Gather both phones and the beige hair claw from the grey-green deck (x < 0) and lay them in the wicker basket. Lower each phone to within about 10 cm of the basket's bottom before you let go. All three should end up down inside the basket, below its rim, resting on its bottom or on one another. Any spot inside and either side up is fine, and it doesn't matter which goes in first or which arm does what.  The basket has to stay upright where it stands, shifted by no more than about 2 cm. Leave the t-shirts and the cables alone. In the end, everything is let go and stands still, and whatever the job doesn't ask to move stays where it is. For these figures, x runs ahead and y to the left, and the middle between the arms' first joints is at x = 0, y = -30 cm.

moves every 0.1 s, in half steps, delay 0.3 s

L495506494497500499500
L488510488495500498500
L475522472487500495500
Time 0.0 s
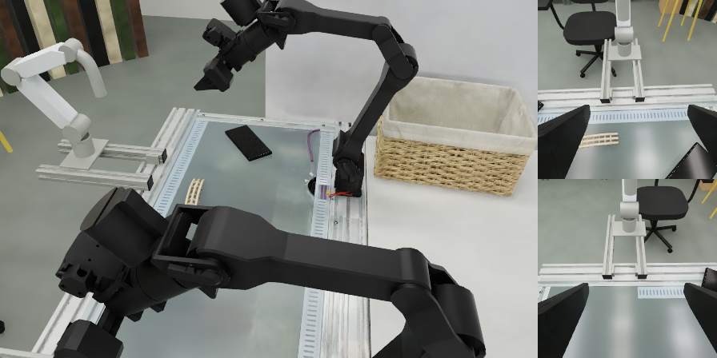C540 R437629332423563512516501599086 L459626486424564514518500598087

L464532462480502492500
L452544441474502488500
L444554425471504485500
L441560411468504484500
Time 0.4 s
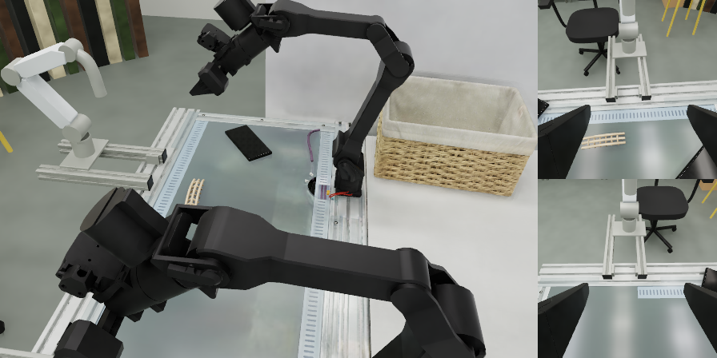C540 R437629332423563512516501599086 L456630483426567511519505598086

L443560405469506482500
L448562401472508478500
L451560395474508479500
L458560394476508478500
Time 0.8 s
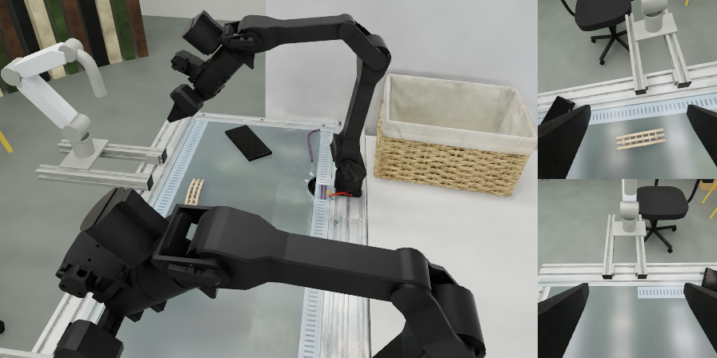C540 R437629332423563512516501599086 L443643465435576498525524594086

L463558391478510477500
L471558390480510476500
L476558385482510477500
L483556386485512478500
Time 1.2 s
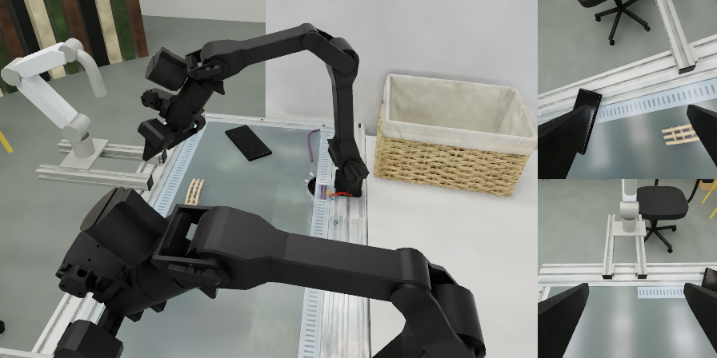C540 R437629332423563512516501599086 L435655444447584489536534587086

L487556386489512477500
L491550398490512480500
L496542409492510484500
L496538431496506487500
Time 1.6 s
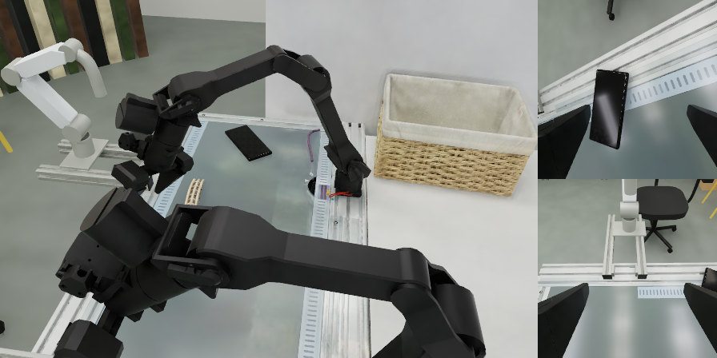C540 R437629332423563512516501599086 L431667421460590484548536580086

L491536449497504490500
L491528473
L493520486
L497508495
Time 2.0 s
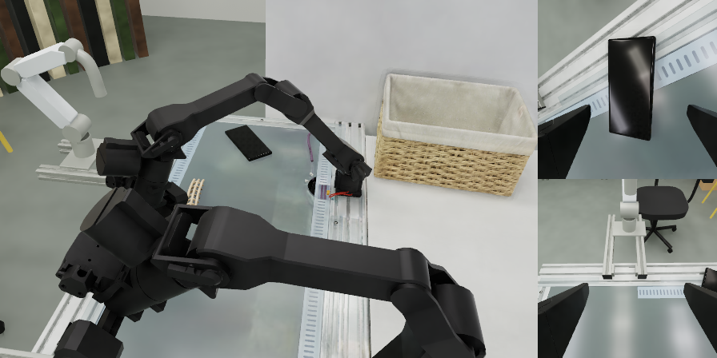C540 R437629332423563512516501599086 L430675407467593483555533576086

hold
hold
hold
hold
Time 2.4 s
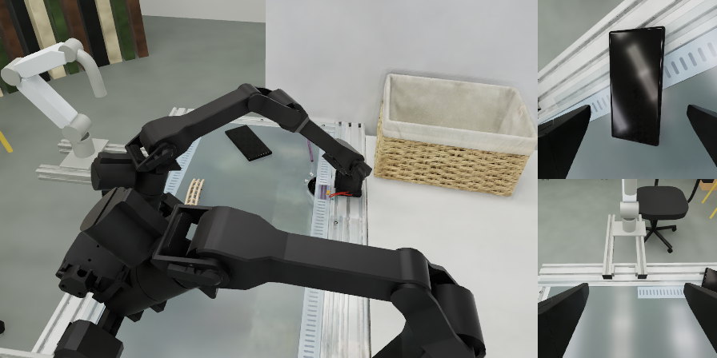C540 R437629332423563512516501599086 L429678404469593483556533576086

L496508497500500500460
L492516493500500500460
L487526491500498500460
L485534487500496500460
L486534489500498500472
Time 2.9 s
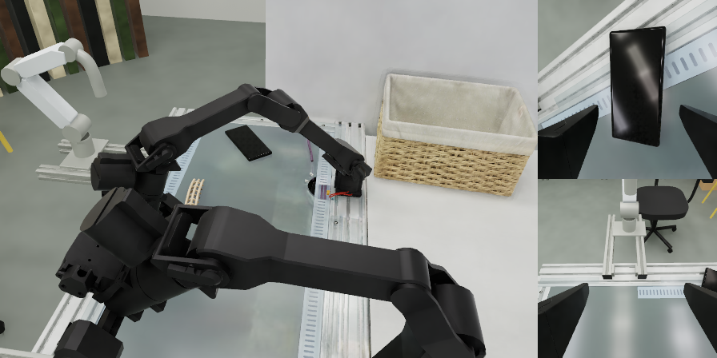C540 R437629332423563512516501599086 L429680404469593483556533576050

L487532491501498502485
L489528492
L492526493
L498526496
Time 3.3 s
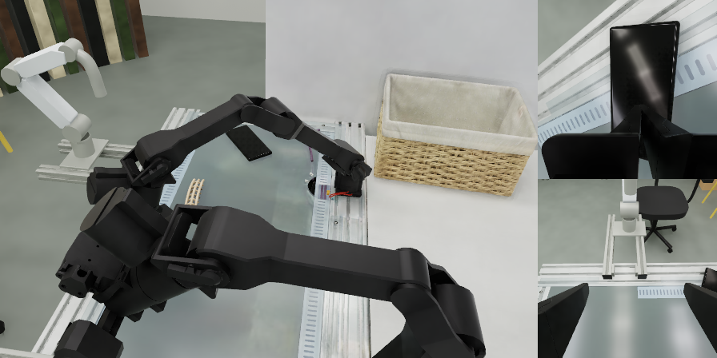C540 R437629332423563512516501599086 L426686402469593483555533577000

L500524500
L500518500
L500512500
L500510500
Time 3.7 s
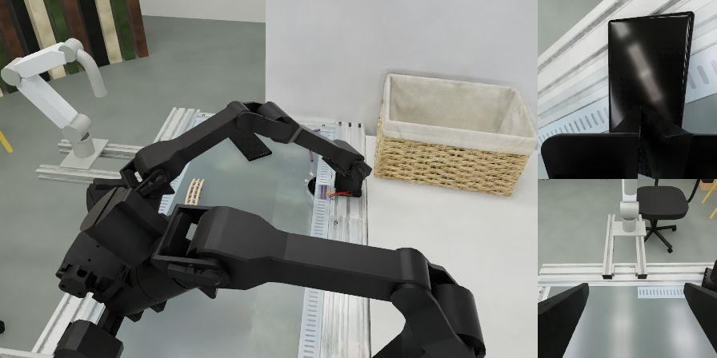C540 R437629332423563512516501599086 L425691401468593482555533577000

L503514501
L505512506
L510512506
L521512512
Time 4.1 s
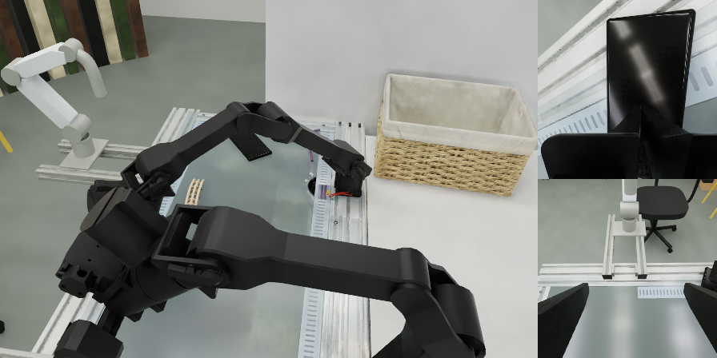C540 R437629332423563512516501599086 L425691400467593482554534577000

L530512516
L540514523
L545512525
L549514527
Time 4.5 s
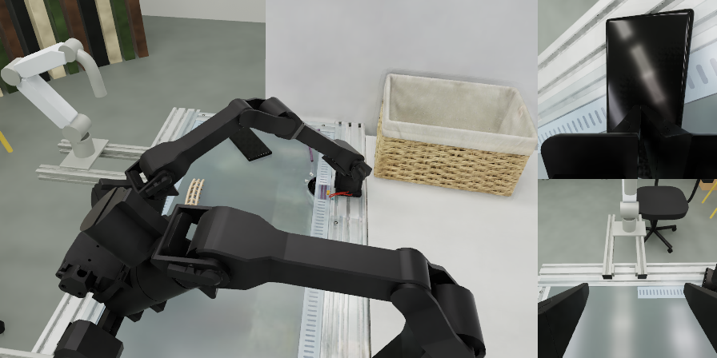C540 R437629332423563512516501599086 L427691402466592481554535577000

L549514527
L550514529
L552514528
L552514528
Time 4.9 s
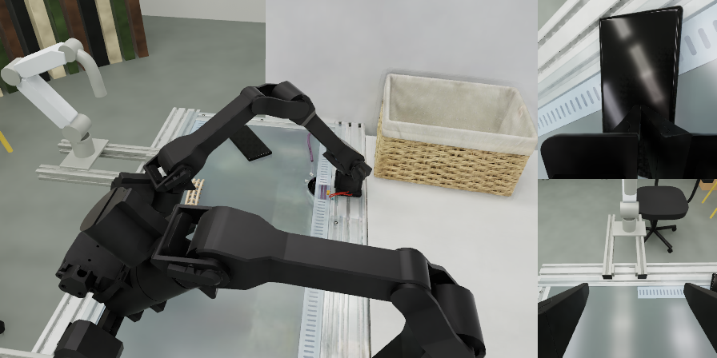C540 R437629332423563512516501599086 L435691406466592481554536576000

L552514528
L545512525
L543512524
L531512518
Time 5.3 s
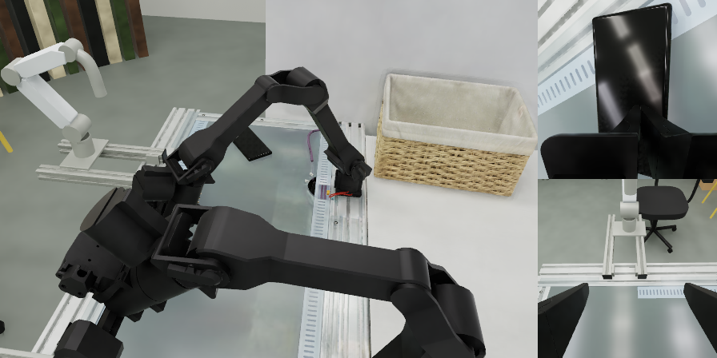C540 R437629332423563512516501599086 L444691411465592481554536576000

L523514515
L513502509
L510492506
L505478502506498488500
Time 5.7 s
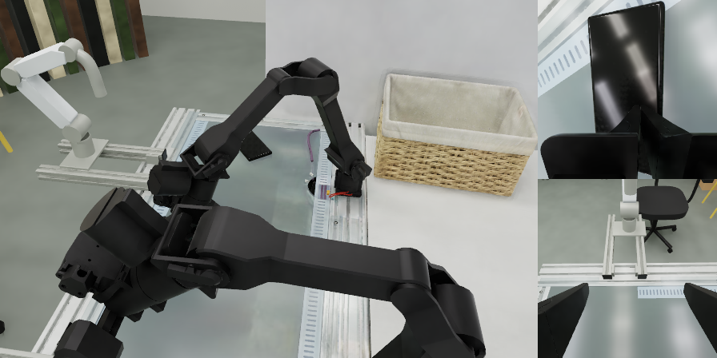C540 R437629332423563512516501599086 L449691414465592481553536576000

L501468502509498482500
L496472497513500476540
L495484498517500472540
L496490497518500469540
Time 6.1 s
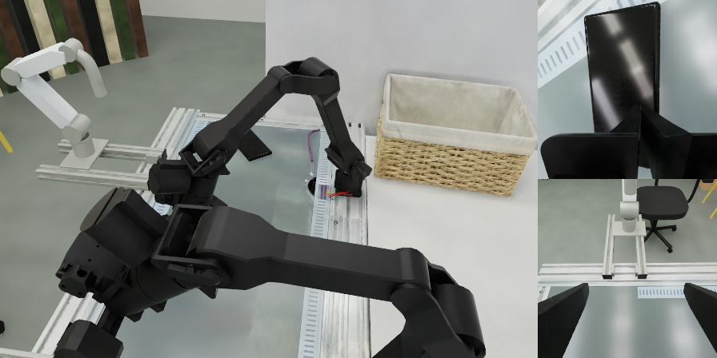C540 R437629332423563512516501599086 L451688416473595485556528578000

L496492497517500472540
L496492497512500479538
L499496498507500483527
L498498501506500488505
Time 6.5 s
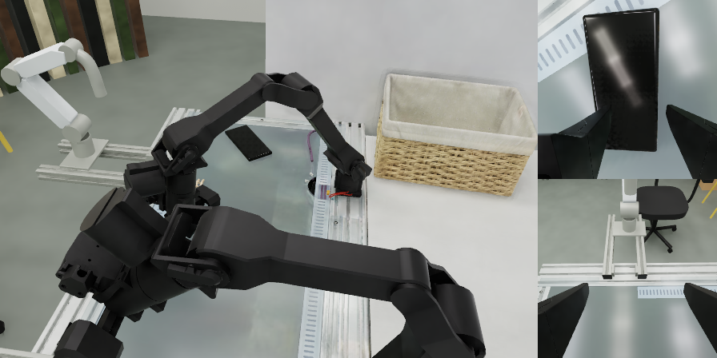C540 R437629332423563512516501599086 L450685415493600496559507580060

L498498501505500491500
hold
hold
hold
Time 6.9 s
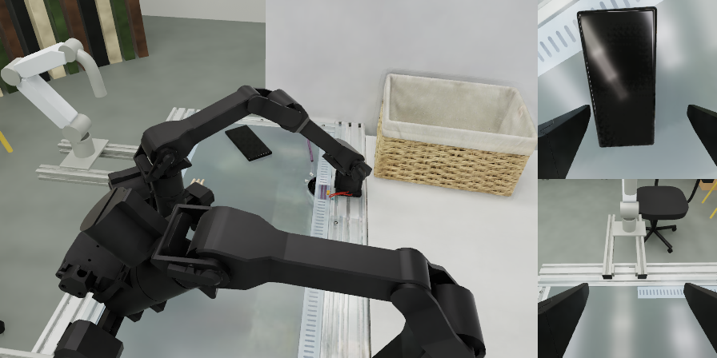C540 R437629332423563512516501599086 L449685415502600501560498580086

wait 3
L495506498501498502500
L493512495504496503500
L487522491505494506500
L483528488506492508500
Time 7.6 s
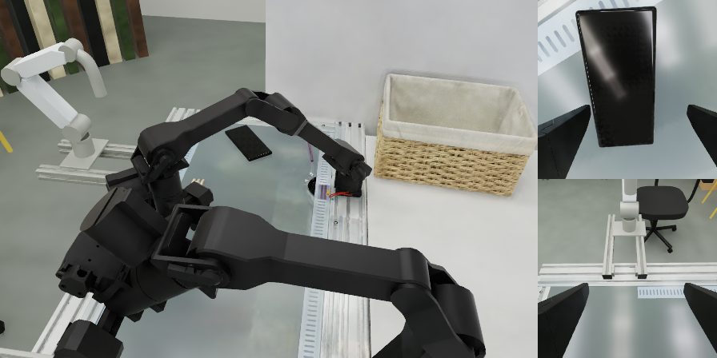C540 R437629332423563512516501599086 L449685415502600502559497580086

L487530491505494506500
L494530496504496503500
L497522499
L499518498
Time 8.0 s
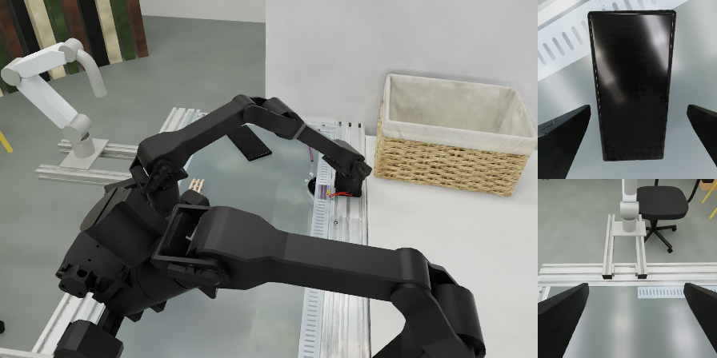C540 R437629332423563512516501599086 L447690413498600505556497583086

L500512500
L500508500
L500504500500500500460
L500502500501500502460
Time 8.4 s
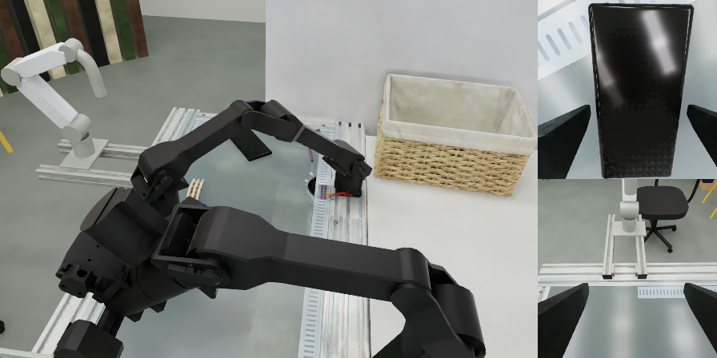C540 R437629332423563512516501599086 L446694412497600505555497583086

L501502502501500502460
L501502502500500500460
L501502502501500497460
L500502500500500500460
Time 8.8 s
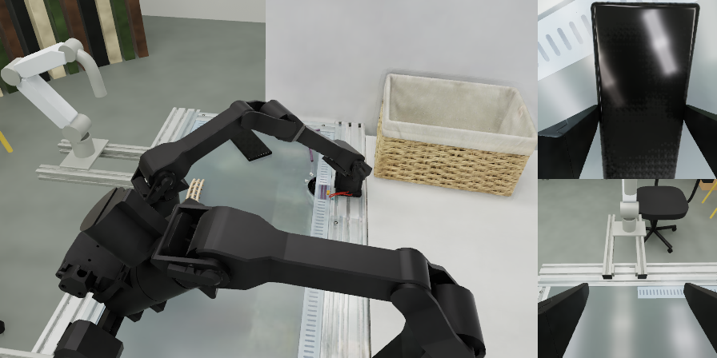C540 R437629332423563512516501599086 L446694412496600505555498584070

hold
hold
hold
hold
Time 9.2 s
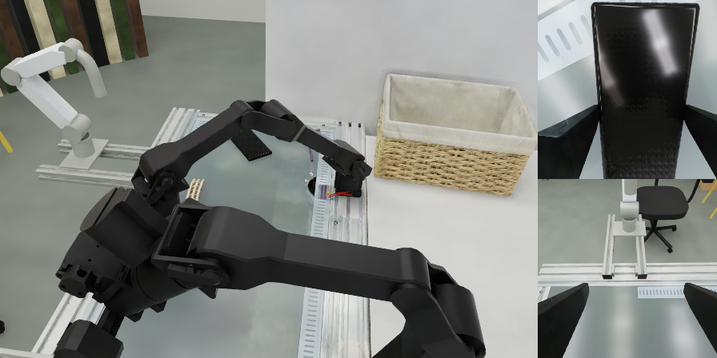C540 R437629332423563512516501599086 L446694412496600505555498584070

L501492502
L503484501
L503462505500502500490
L503442507
L518430529499508503490
L534428548499512503490
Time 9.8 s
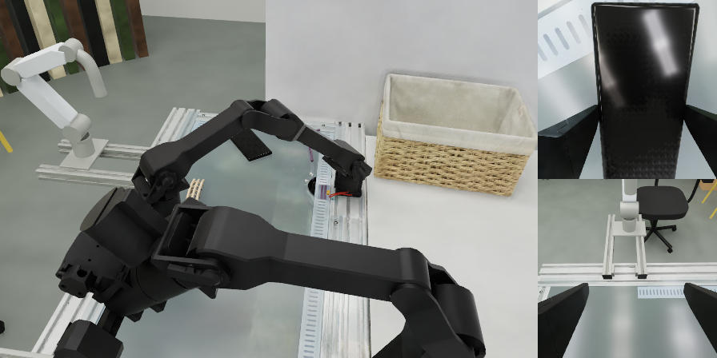C540 R437629332423563512516501599086 L447692413497600506555496583070

L553436572497516504490
L567442588495518504490
L574448598497522504490
L574448598498522505490
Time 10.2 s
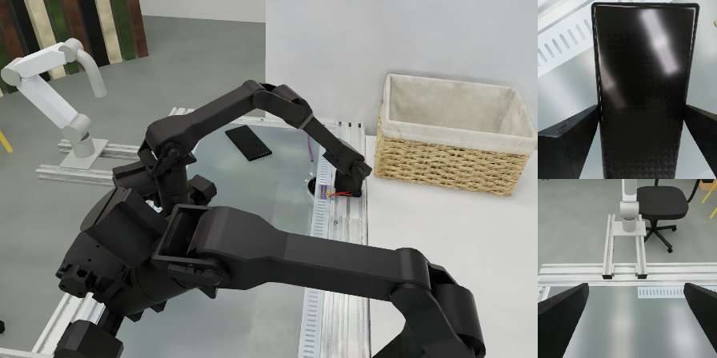C540 R437629332423563512516501599086 L453679422497600506561497580070

L574450598498522505490
L575450599497522504490
L575452599497522504490
L577454600498522505490
